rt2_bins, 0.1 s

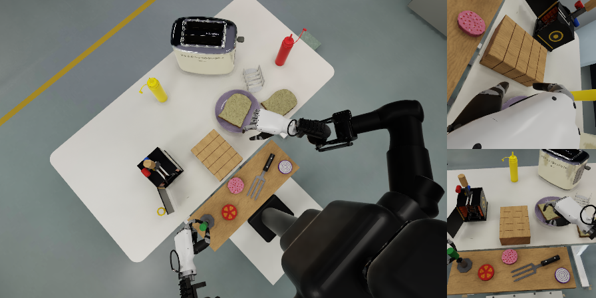R 428 -102 137, 29 74 -60, 77 20 61, 35, tips -21 113 186, -22 168 203, -34 117 152, -55 123 145, -76 129 139. L 308 237 108, -3 -87 -50, 100 -3 0, 22, tips 20 133 171, 22 192 183, 30 145 130, 52 150 125, 74 154 119. Camera 347 99 953, 13 -12 -98, -71 -71 0

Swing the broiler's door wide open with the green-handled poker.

0 128 128 128 128 128 128 171 128 128 128 128 128 128 128 128 128 128 128 128 128 128 128 128 128 128 128 128 128 255 128 128 128 128 128 128 128 128 128 128 128 128 128 128 128
